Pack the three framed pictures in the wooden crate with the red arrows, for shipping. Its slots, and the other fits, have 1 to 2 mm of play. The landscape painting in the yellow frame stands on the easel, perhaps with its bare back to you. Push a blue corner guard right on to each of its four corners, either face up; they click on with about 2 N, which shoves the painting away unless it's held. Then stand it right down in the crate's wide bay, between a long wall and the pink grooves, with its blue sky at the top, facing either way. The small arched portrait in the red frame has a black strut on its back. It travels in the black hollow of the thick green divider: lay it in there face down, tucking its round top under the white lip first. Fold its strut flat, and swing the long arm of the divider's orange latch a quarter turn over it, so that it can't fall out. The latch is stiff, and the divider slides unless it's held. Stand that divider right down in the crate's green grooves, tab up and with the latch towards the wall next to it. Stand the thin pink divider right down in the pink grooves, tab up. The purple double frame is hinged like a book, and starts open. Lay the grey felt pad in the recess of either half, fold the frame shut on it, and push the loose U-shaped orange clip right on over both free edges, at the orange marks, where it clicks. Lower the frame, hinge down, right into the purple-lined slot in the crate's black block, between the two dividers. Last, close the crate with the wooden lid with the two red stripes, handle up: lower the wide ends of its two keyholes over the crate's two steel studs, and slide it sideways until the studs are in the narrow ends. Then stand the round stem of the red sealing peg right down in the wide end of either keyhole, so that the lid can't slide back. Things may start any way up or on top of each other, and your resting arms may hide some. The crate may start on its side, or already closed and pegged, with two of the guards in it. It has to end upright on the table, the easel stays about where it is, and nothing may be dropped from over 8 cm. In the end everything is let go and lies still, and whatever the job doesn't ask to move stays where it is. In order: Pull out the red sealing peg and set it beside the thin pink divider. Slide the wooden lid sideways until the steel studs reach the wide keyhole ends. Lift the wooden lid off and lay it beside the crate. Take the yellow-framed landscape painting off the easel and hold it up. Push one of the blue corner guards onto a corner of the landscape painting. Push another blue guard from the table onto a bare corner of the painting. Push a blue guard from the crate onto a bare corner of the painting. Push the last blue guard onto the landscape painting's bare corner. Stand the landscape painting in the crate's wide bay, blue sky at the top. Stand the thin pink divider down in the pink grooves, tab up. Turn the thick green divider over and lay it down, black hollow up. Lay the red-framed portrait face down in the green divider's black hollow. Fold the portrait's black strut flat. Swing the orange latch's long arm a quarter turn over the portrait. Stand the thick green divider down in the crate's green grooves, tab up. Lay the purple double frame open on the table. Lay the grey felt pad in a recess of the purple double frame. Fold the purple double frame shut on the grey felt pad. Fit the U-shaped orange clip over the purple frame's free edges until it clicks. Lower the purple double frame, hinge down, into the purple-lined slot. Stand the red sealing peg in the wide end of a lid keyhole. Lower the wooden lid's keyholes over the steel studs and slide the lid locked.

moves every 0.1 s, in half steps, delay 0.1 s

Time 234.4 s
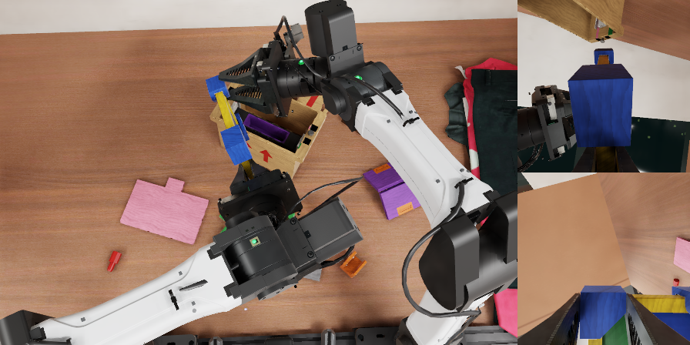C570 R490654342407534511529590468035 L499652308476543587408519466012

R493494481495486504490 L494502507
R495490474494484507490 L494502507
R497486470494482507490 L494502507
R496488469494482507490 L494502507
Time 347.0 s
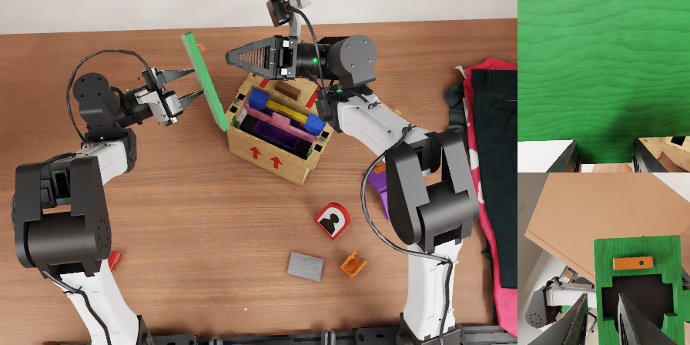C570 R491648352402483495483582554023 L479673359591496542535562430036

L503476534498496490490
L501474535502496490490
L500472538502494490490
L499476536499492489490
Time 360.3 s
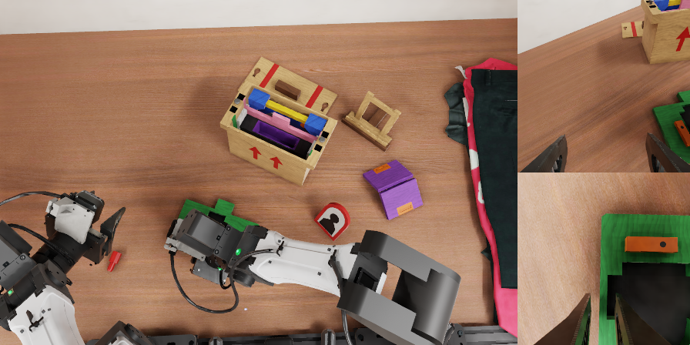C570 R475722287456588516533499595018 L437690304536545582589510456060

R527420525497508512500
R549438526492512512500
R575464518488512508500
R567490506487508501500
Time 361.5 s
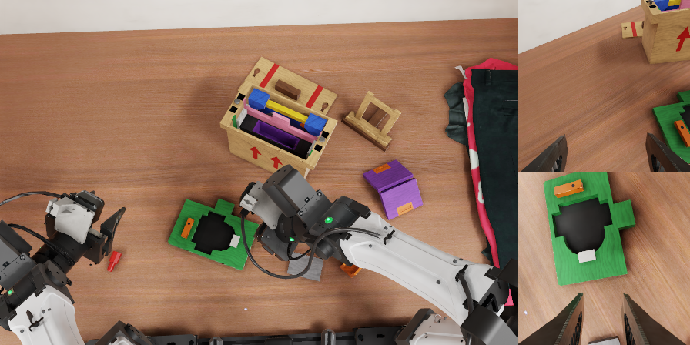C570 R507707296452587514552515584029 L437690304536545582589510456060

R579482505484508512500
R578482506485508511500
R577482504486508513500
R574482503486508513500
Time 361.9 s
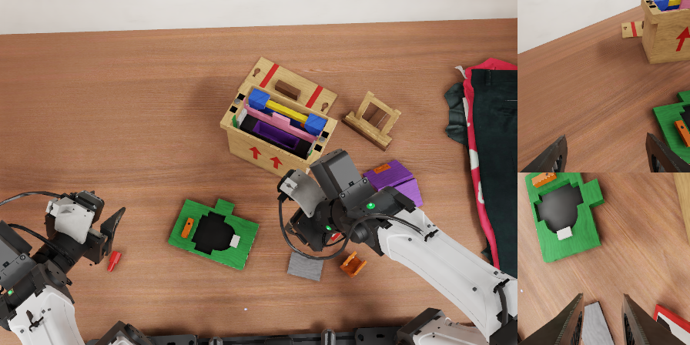C570 R523704299450586512560524576029 L437690304536545582589510456060

R574480503487508515500
R573480506487506515500
R570476507490506516500
R565472516494506516500
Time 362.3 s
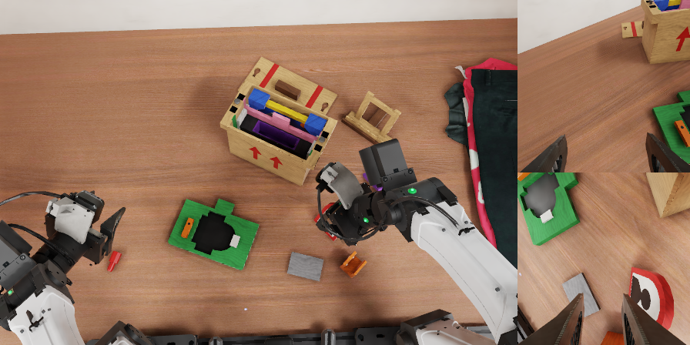C570 R536703299449586508566533568029 L437690304536545582589510456060

R555466528500504515500
R546468532502504514500
R537474527501502513500
R531478523501502513500
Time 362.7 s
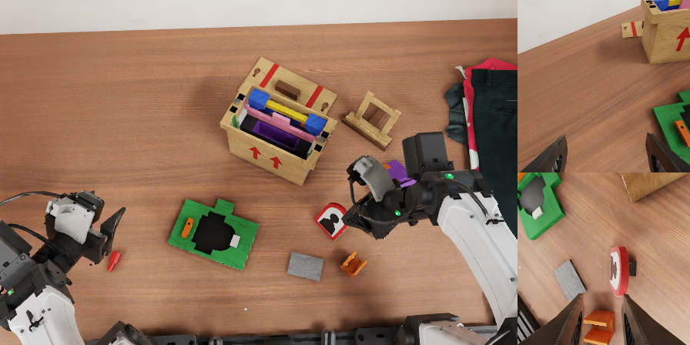C570 R547701301447584509569537562029 L437690304536545582589510456060

R520480519502500510500
R509490515500498509500
R502498510498498510500
R500502509495500509500
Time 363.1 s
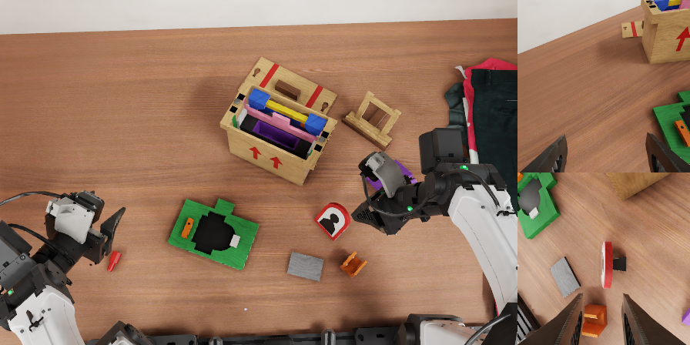C570 R551701303446584508569539561029 L437690304536545582589510456060

R499504507493502510500
R500506504493502508500
R500508504493502508500
R500504504495502509500
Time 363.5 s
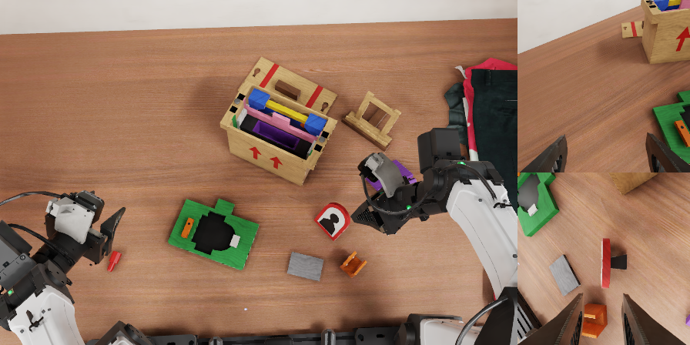C570 R551703302445583505568541560029 L437690304536545582589510456060

R500500504497502508500
R499498507497502508500
R498498505497502508500
R498496505499502507500
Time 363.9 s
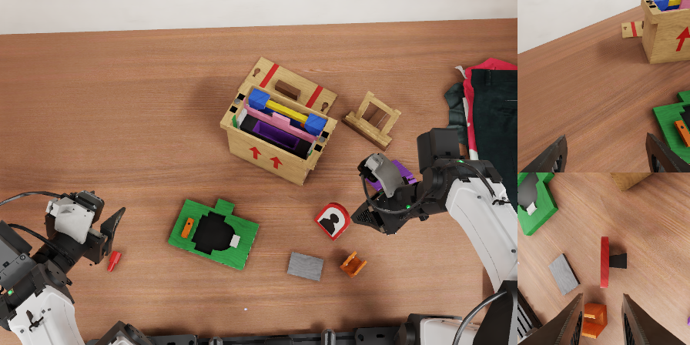C570 R551704302445583504568542559029 L437690304536545582589510456060

R499494507499502507500
R498496505499502507500
R498496505
R498494505
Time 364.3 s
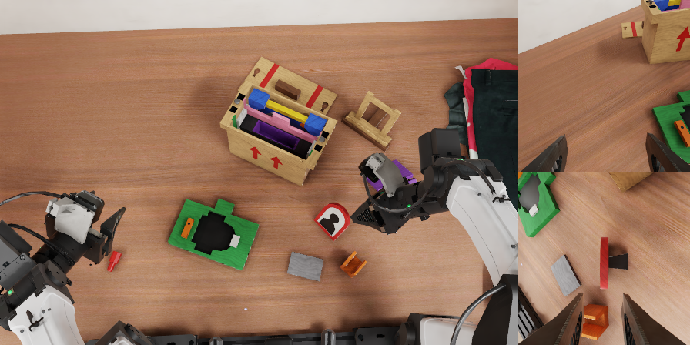C570 R551704302443582503568545558029 L437690304536545582589510456060

R500494504
R502496504
hold
hold
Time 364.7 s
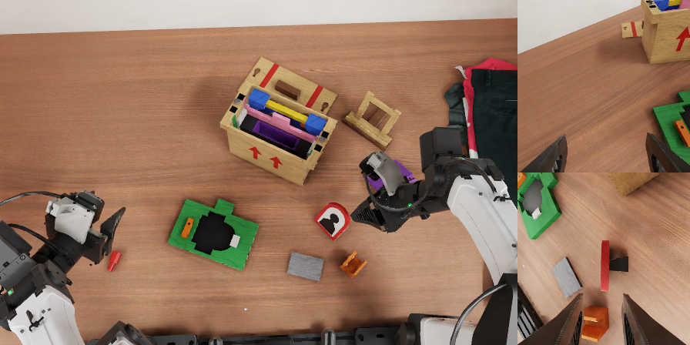C570 R551703303442581504567545558029 L437690304536545582589510456060

hold
R495510503 L510496507498510505520
R488522503500502500500 L519490513497520508520
R480534500499504498500 L532488516496532515509
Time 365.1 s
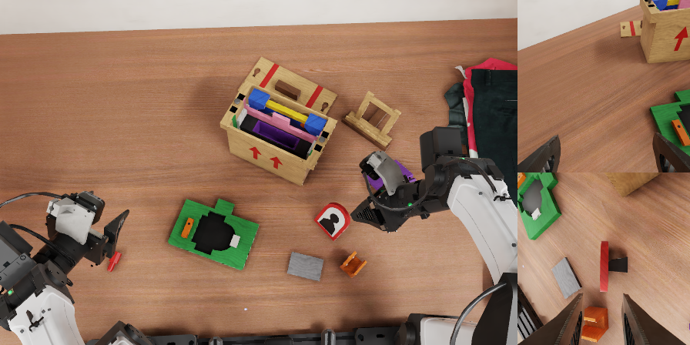C570 R551704305442581507567543560029 L439691304539547579588506453079

R475544489492504497500 L535482519498540525500
R471550476486504498500 L538484515499544531500
R476550476486504498500 L538488515501546535500
R482544475488504497500 L538490515501548535500
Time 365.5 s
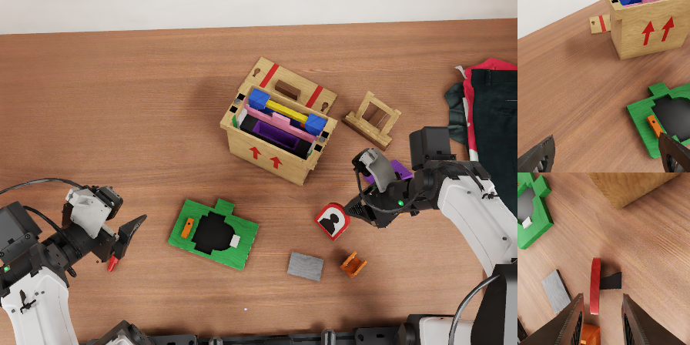C570 R548707307442581509568542560029 L446690304551553568577506437079

R486538474488504497500 L537492514501548535500
R490530474489502496500 L536494512501548535500
R493524475489502496500 L536494512500548533500
R495522476489502496471 L536496512500546533500
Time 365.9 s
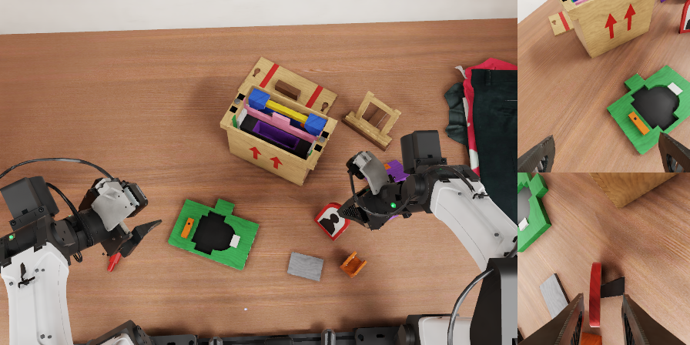C570 R546710307441581508568543559029 L455690303560562551558511419079

R494520477490502498471 L537498514500546533500
R494520478492500497491 L536498512499546531500
R496522478492500497494 L537498514498546529500
R497506488498500496494 L537498514500546529500
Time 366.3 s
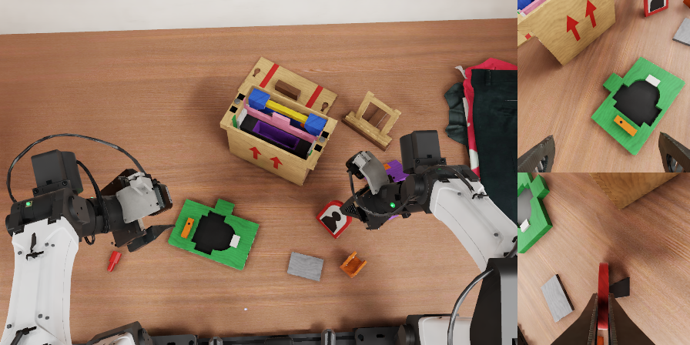C570 R545710307441580508568544559007 L463690303562572532534512407079

R496490500505498497494 L538498515500546529500
R495476498505498497494 L540498515499546527500
R495462498505498497494 L541498516499546527500
R486456489514492498494 L540498515499546527500
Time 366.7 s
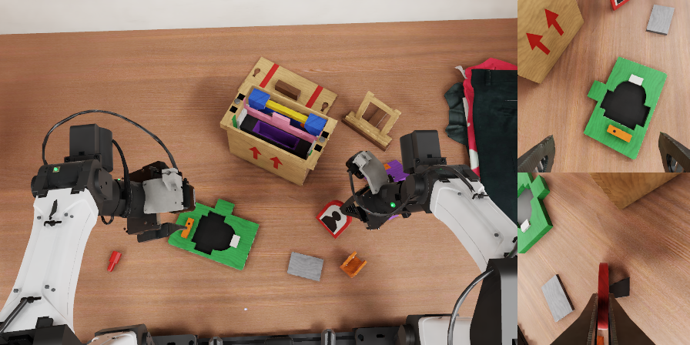C570 R545709307441580508568544558007 L471691302559580513509509401079

R478460481524484500494 L541498516498546525500
R470472479533476500494 L542500516498546525500
R468490473535472499494 L542500516498548525500
R464504470538470500494 L544502515498548525500
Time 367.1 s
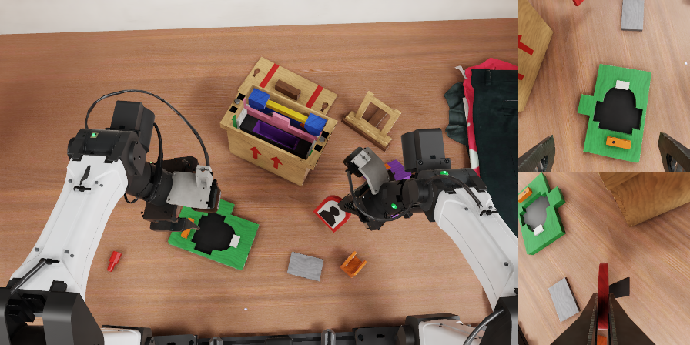C570 R543702307440578515564535569007 L479690302551586494484503401079

R463506468536468501494 L543502517500548524500
R463504468537468503494 L545502517499548522500
R462504469538468502494 L544502515499548522500
R463504467538468502494 L546512514499548522500
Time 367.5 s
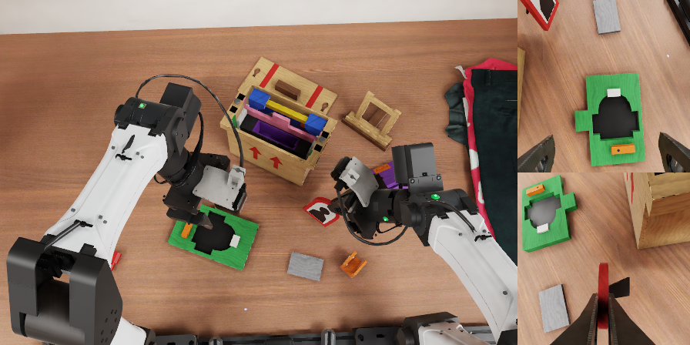C570 R537701306436573524552518584007 L487690302538590477461494408079

R463506467538468502494 L545522512498548523500
R463506468538468502494 L530528504499536518500
R464508466537468503494 L514530496503524512500
R464508466536468501494 L502518499505514506500
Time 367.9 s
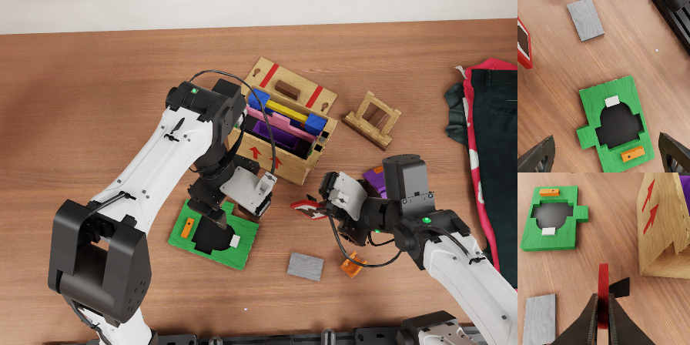C570 R532700305431566530538497592007 L494693301524591467444485419079

R464508466538468500494 L497514499503510505500
R465516468535468499494 L500508500503508503500
R469526466530470499494 L501508502503508503500
R469526466530470499494 L503508501503508503500
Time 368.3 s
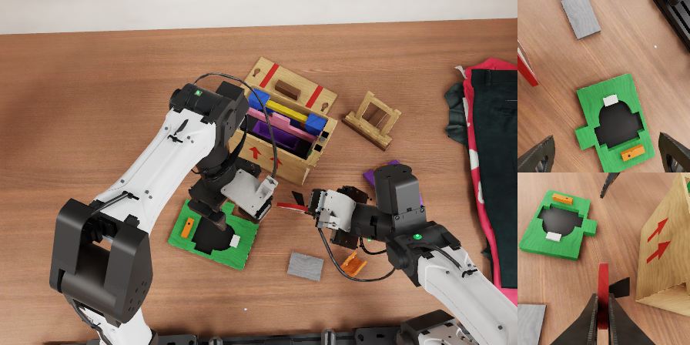C570 R525699304424556534522473594007 L494694300522592467443484420079

R468524464532468498494 L503508501503506503500
R468522464533468500494 L503506501501506502500
R468520464535468499494 L500506500
R469518466535468499494 L501504502
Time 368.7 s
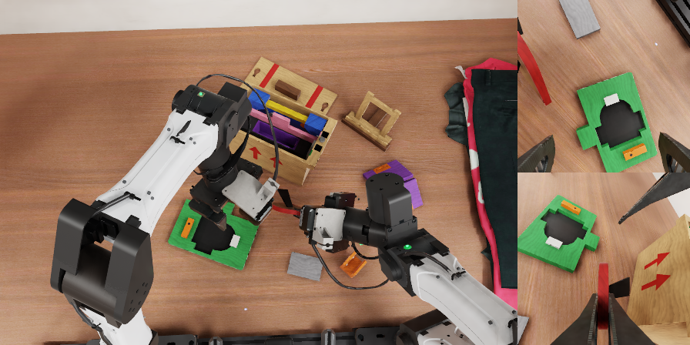C570 R520699303418547533509453588007 L494694300520592468441485421079

R468514469535468499494 L501504502
R467512471537468498494 L501504502
R466512469537468498494 L501504502
R466512469538470500494
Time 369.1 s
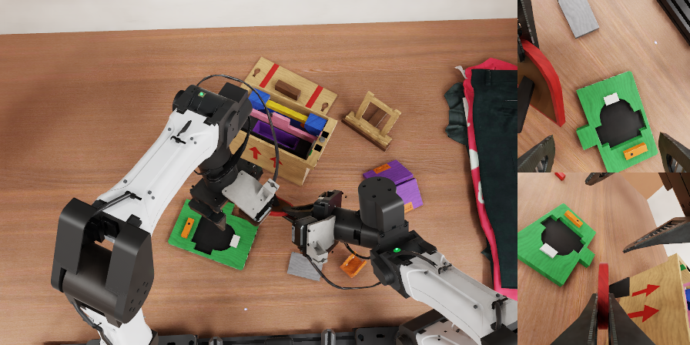C570 R515697302413539531498435576007 L494695300520592467440485421079

R466512469539470499494
R469516466537470498494
R472520464534470497494
R482520466522478496494
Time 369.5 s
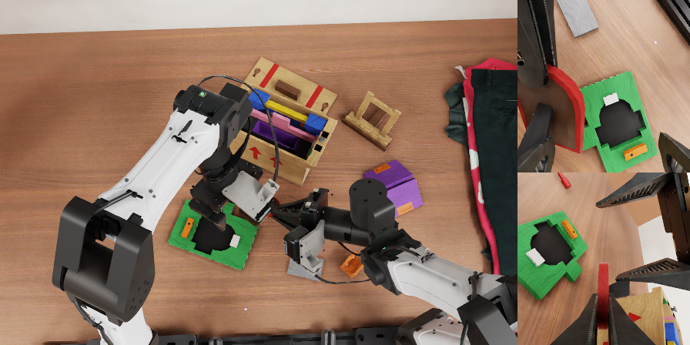C570 R509696303409530527490418556007 L493695300519593467440484422079

R481518458519476498494 L503498501
R479514455518474501494 L504498500
R476514449520472500494 L504496500
R479514446515472500494 L507496501
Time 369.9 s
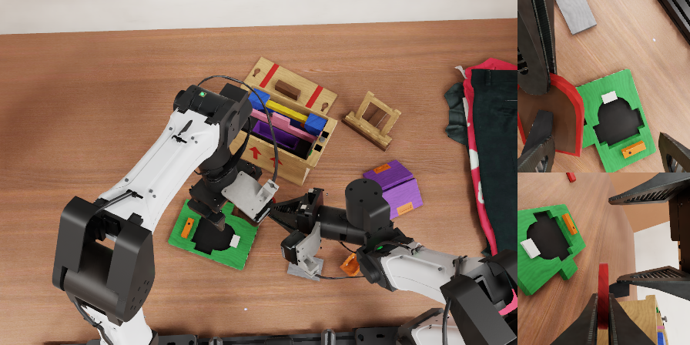C570 R508698303408529527486412546007 L493695300518593467440483422079

R478514442513470500494 L507498501
R475514437512468501494 L508498503
R476512434507468501494 L508496503
R479508435503470503494 L506498504
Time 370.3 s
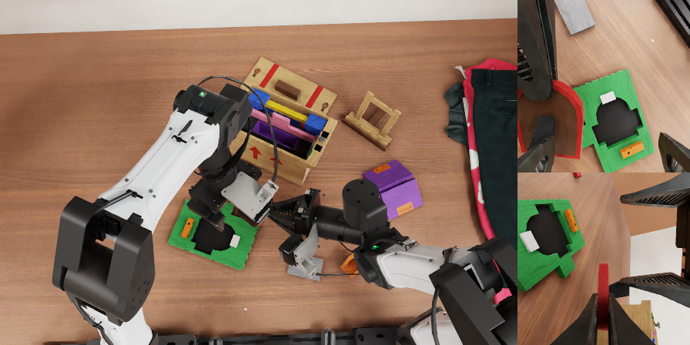C570 R506699302407528524482409537007 L493695300519592467440484422079

R494510459500484500494
R500514471497492499494 L496498500
R501514473495496498494 L494498501
R500516476495496498494 L494498501
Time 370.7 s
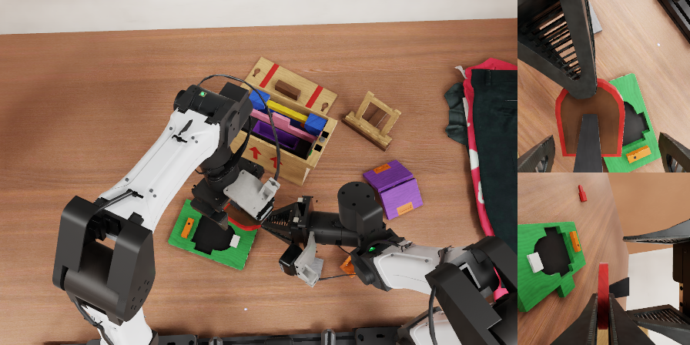C570 R504698298405525516481407533007 L495695301521592467440486421079

R501512482 L493500499
R502506490 L493500499
R502504495 L496502500
L496502500
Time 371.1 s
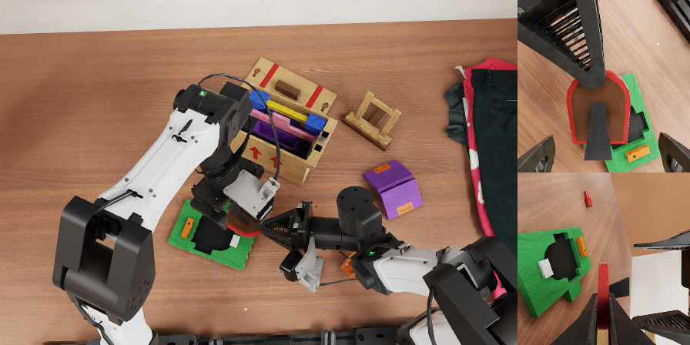C570 R504700295405527514479408534007 L494695301521592467440486421079

hold
hold
hold
hold
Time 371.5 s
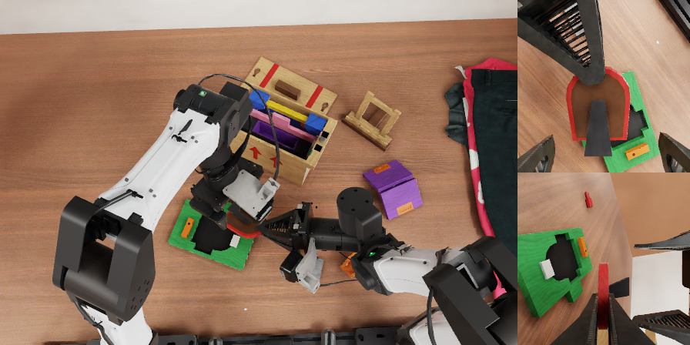C570 R504700295405527514479408534007 L494695301520592468440485421079

L495508503498498501500
L489516505495496503500
L490524507494498501500
L494528505
L496526506500502496500
L498528505501502493500
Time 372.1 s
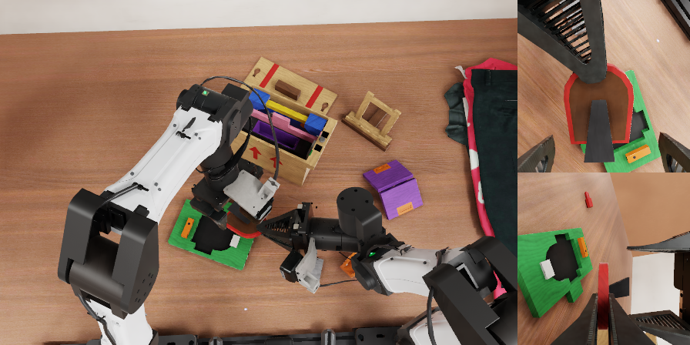C570 R504700295405527514479408534007 L494698302519592466440484422079

L499530494497504495500
L502528486495502498500
L507526481495502498500
L508522483
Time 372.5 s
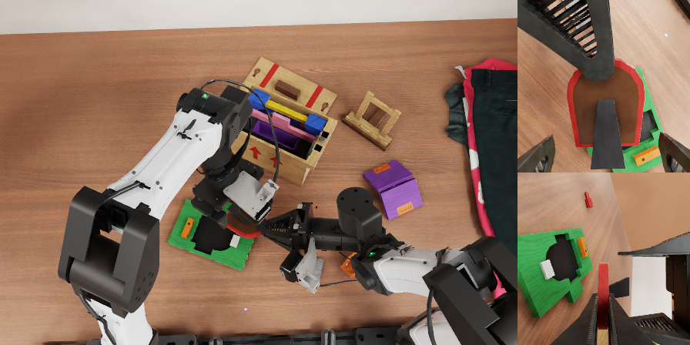C570 R504700295405527514479408534007 L494701302520592467438486423079

L505522482495500498500
L507522481
L504522480493500499500
L505516482497498497500
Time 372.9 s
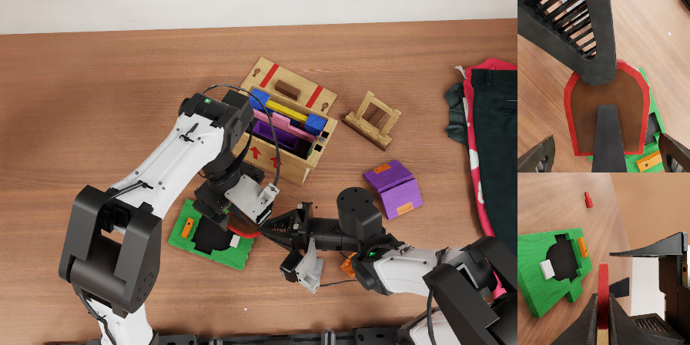C570 R504700295405527514479408534007 L495703302520592467437486423079

L506512484
L506508484
L505502487
L505502487
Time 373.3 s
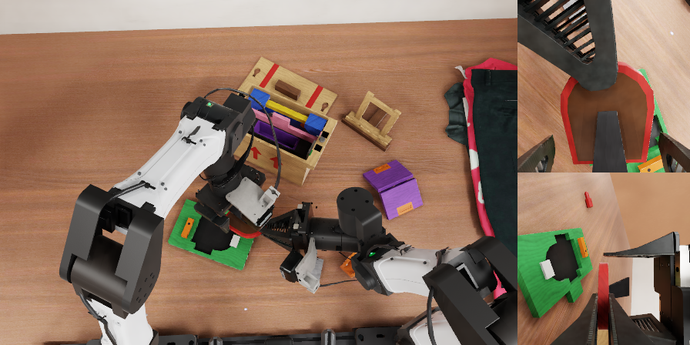C570 R504700295405527514479408534007 L495704301520592467437487424079

L506502489
L506502489
L505498491
L502496495
